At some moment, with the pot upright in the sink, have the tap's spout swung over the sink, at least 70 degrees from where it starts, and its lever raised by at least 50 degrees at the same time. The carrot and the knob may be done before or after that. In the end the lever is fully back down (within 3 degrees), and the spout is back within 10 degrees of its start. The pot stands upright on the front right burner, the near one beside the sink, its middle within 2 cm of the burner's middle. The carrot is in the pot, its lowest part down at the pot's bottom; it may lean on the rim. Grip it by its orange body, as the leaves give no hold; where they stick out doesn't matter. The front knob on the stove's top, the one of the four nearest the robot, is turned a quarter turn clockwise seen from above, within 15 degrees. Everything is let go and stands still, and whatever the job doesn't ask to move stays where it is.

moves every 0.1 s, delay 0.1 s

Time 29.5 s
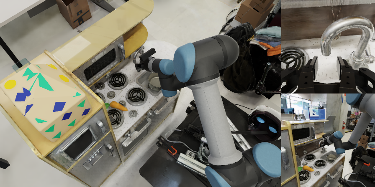C559 R498753453451565558577500564041

R504491494500500500514
R502494496500500500514
R501497498
hold
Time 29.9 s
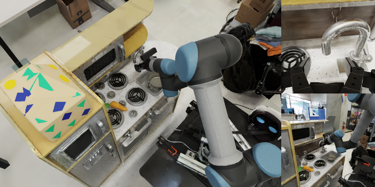C559 R499750452451565559577500564055

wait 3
R493503493499498499500
R477509477495493497500
R455518451490486492500
R433526420484478488500
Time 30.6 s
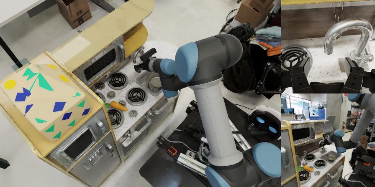C559 R498751450451566557575500566055

R419532391479472484500
R434526407483476486500
R435527393481474484500
R442524388482473484500
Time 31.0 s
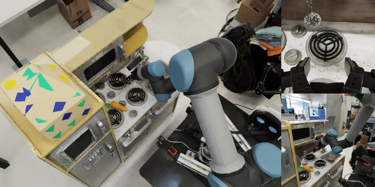C559 R480758426450580534560503580055

R449522387482473484500
R461517403485477487500
R474511430490484491500
R485506457494490495500
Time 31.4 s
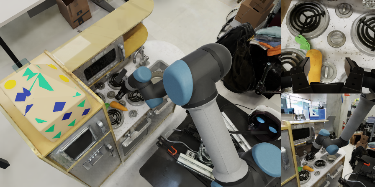C559 R468763402456589513543508590055

R492503476497495497500
R496502488498498499500
R497501494
R498501496
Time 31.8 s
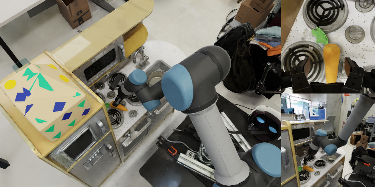C559 R467764396458590509540510591055

R498500498
hold
hold
hold
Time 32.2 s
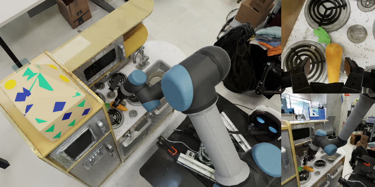C559 R466764395458590508539510591055

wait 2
R499505503498499497500
R498511505496499495500
R498513505495499494500
R498519505493499493500
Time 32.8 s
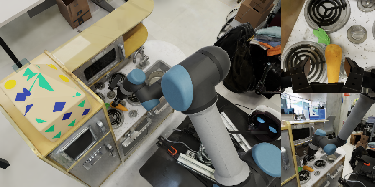C559 R466765396459591506539511591055

R498522505492499492500
R498521505493499492500
R498523505492499491500
R498524505492499491500
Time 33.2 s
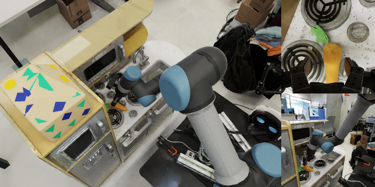C559 R465768398464593502539514591055

R499522504492499492500
R498524504492499492500
R497525504492499492500
R497522503493499493500
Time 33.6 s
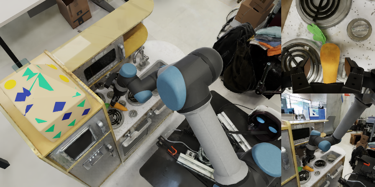C559 R464773399471595495540517590055

R496523502495499495500
R495524501497499497500
R495522500
R495521500
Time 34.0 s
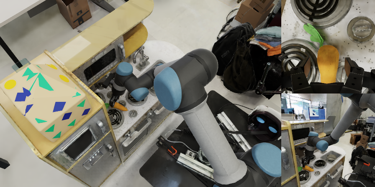C559 R462777400474596491540519590055

R495519499
R497516499
R498513499
R499510499
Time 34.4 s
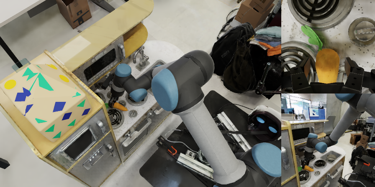C559 R461780400474596491539519590055

R500508499
R501507499
R501506499
R501506499500500499460
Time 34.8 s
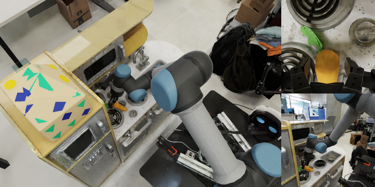C559 R460781400474596490539519590055

R501504499500500499460
R501503499500500499460
hold
R500500500500500500461
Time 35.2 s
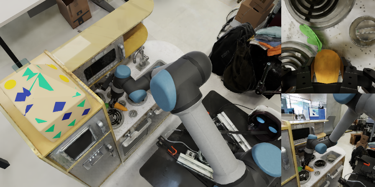C559 R461783400475596491540519590029

R500499500500500500471
R500498500500500500471
R500498500500500500471
R500495500
R500493500
R502487499
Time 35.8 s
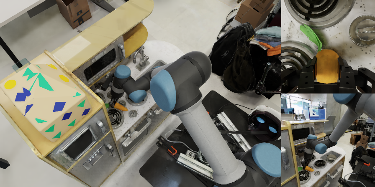C559 R461783400476596490540519590029

R505482498
R505482498
R508480498501499502490
R510479499502497504490
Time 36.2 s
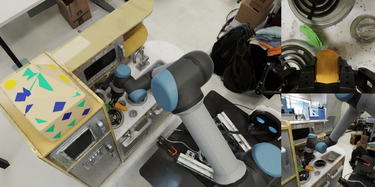C559 R462780399476597490540519590029

R511479500503496506490
R512478501504493508490
R513477501504492510490
R514477501505490511490
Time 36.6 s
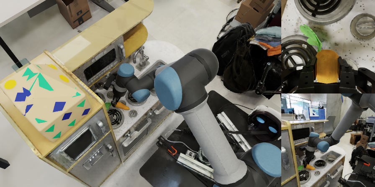C559 R465776399472595491535519592029

R512480501504492509490
R512480502505491510490
R513480502505491510490
R514479502506490511490
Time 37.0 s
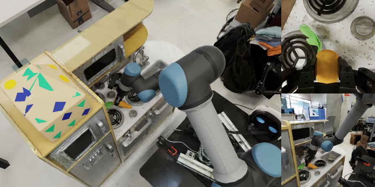C559 R468772398465593492526518595029

R511482502505492509490
R508485502504494507490
R505489502502497504490
R503492502501498503490
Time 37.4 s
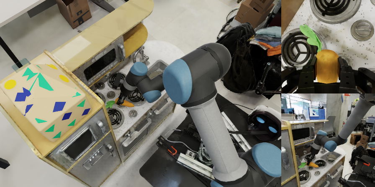C559 R470769398459591492519517597029

R501494502
R500495502
R500496502
R500497502
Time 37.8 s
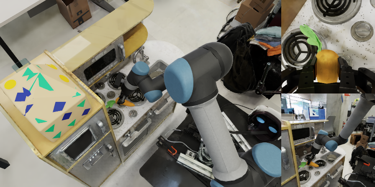C559 R470768399458590492518517597029

R500498501
hold
hold
hold
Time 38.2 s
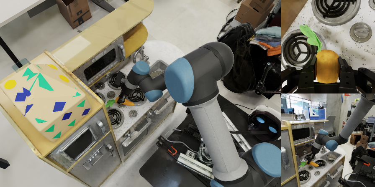C559 R471767399458590492518517597029

hold
R503502504
R512504517500498500490
R526508536501496502490
R543512557501493504490
R560517576501491506490
R577520589502490508490
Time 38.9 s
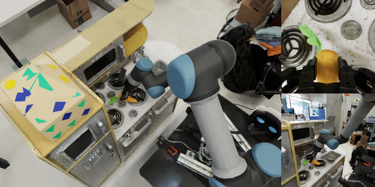C559 R477768409456589492514516598029

R590521597503489509490
R573518575502492508490
R579517573503492509490
R582517569504493509490
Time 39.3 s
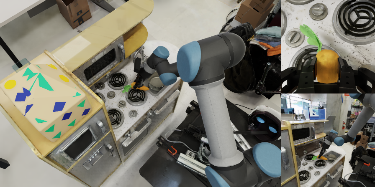C559 R496772430451586490505514599029

R585516567505493510490
R580515559505494509490
R564512545504495508490
R544510529502497505490
